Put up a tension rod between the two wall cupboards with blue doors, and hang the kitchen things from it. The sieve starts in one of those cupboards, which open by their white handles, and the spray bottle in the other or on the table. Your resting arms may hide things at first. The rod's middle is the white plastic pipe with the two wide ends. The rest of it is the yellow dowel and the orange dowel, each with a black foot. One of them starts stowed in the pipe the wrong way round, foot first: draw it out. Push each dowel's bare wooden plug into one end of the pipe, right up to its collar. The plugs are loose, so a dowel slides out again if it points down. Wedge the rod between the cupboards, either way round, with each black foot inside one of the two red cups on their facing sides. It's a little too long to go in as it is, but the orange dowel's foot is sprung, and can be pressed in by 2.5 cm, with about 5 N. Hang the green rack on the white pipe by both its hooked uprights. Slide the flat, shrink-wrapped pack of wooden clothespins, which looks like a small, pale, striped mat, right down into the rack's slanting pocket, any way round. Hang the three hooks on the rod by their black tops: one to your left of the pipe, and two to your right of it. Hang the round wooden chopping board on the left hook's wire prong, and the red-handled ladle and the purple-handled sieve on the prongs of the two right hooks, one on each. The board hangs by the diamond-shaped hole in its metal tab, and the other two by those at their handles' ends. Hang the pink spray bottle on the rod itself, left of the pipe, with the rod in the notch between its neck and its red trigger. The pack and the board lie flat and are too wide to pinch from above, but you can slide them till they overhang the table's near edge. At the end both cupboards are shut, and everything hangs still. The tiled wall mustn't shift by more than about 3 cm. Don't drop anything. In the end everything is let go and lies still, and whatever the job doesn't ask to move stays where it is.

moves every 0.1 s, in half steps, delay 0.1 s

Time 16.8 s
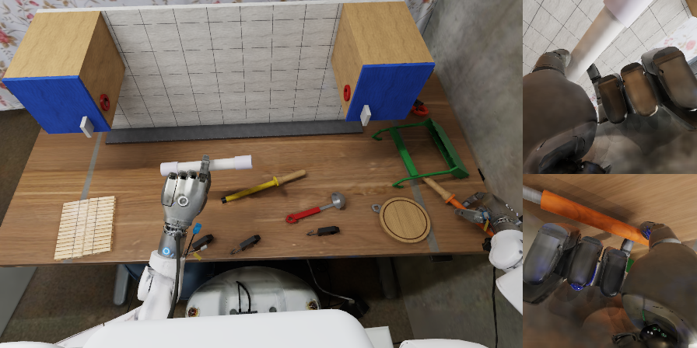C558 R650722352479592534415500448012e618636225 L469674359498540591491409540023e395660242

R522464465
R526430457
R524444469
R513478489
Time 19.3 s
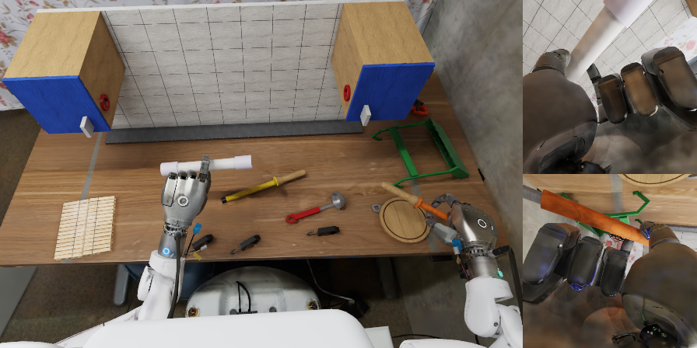C558 R610696340483578560441541430012e611628200 L469674359498540591491409540023e395660242

R427474508516486493490
R452484506510490497490
R452486508510490497490
R441478511514488493490
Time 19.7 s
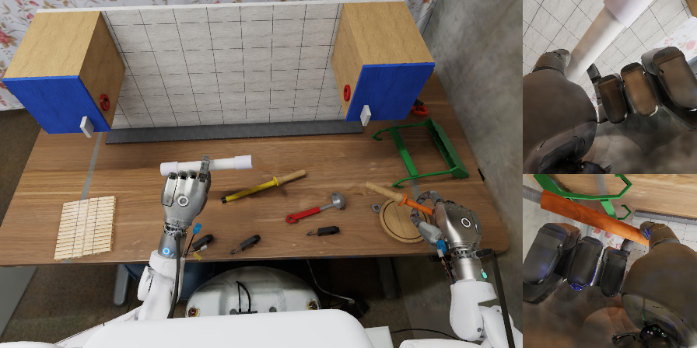C558 R600692341481574565448548430012e610629200 L469674359498540591491409540023e395660242

R429474514514486493490
R451484510510490495490
R453482512510490495490
R443478515512488493490
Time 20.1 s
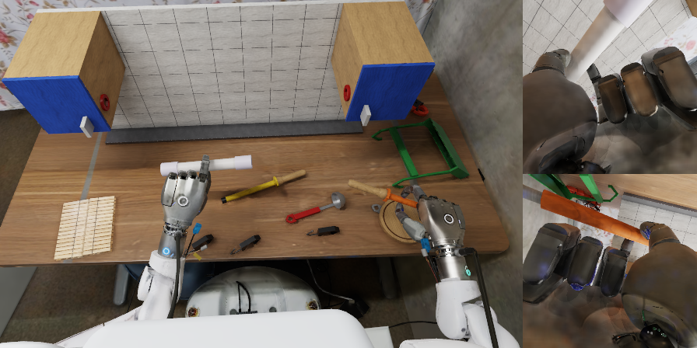C558 R588688344479569569457558430012e611631202 L469674359498540591491409540023e395660242

R431472518516486493490
R453482514512492497490e495520510
R453484514510492497491
R443478519512488493491
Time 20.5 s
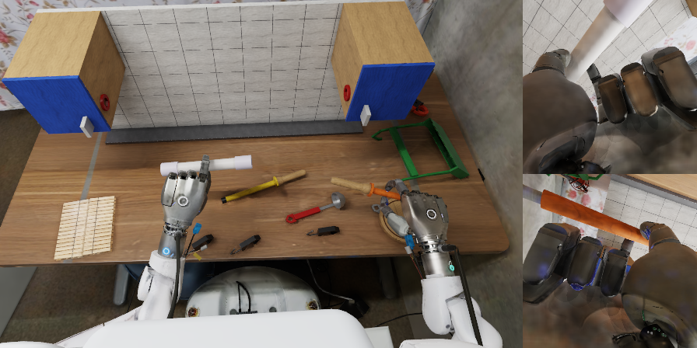C558 R578684346477564573465565432012e611634205 L469674359498540591491409540023e395660242

R431472522516486493491
R455480516510490497491
R455482518510490497491
R445478523512488493491
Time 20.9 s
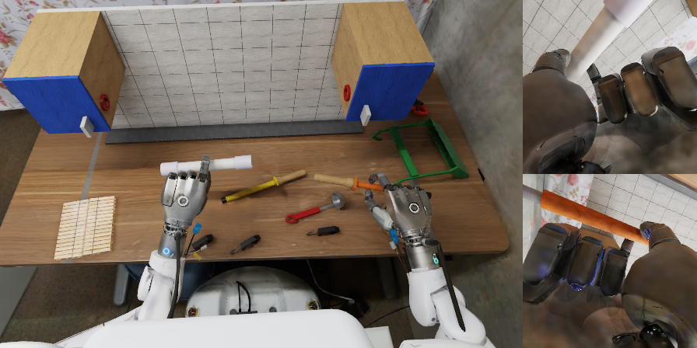C558 R567680350474559577474572436012e611638210 L469674359498540591491409540023e395660242

R434474529516488491491
R457484520510492495491
R457484522510492497491
R448482529512490495491
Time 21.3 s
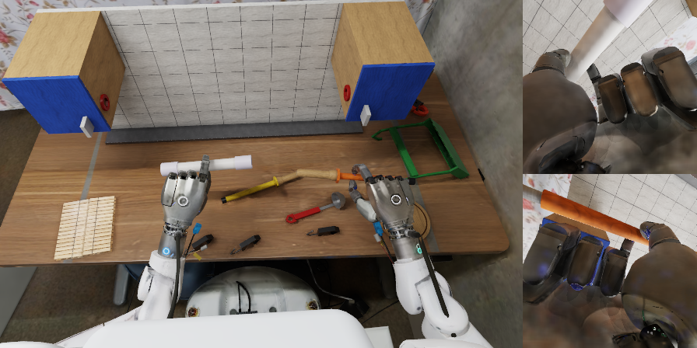C558 R556677354471554579482578441012e611642216 L469674359498540591491409540023e395660242

R440476533514488493491
R459482526510492495491
R467486522506492496491
R469488520506494496491
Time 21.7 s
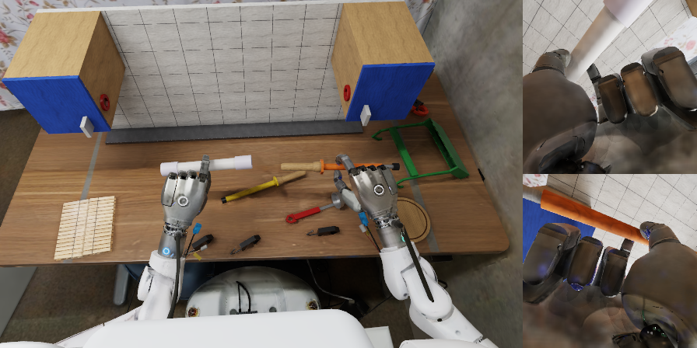C558 R548673358468549581488583445012e611646222 L469674359498540591491409540023e395660242

R471488519508494496491
R475492515506494496491
R481494511504496498491
R484494509504496498491
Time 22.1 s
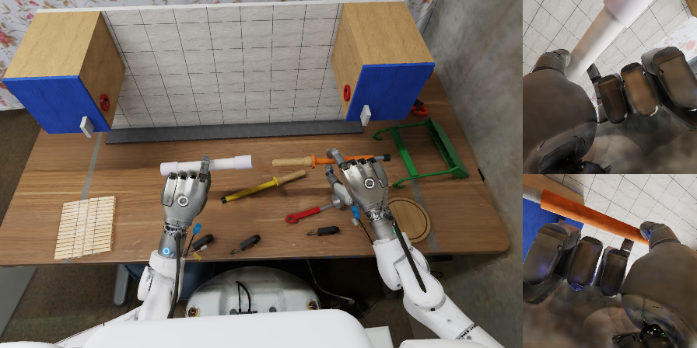C558 R543671362466546582493585448012e611649226 L469674359498540591491409540023e395660242

R486496509
R488494509502498498491
R488494507504498498491
R488494507
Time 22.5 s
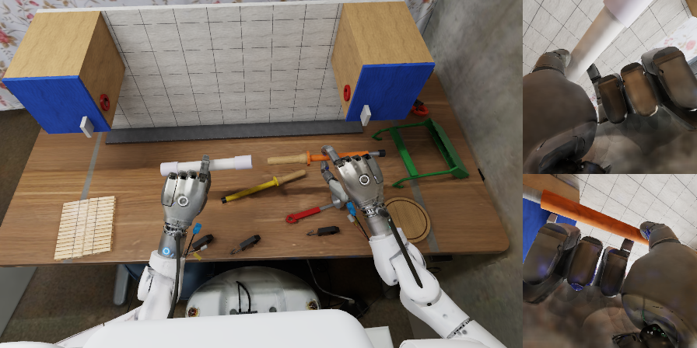C558 R540670363465545582495586450012e610650229 L469674359498540591491409540023e395660242

R492498506502498498491
R498498504
hold
hold
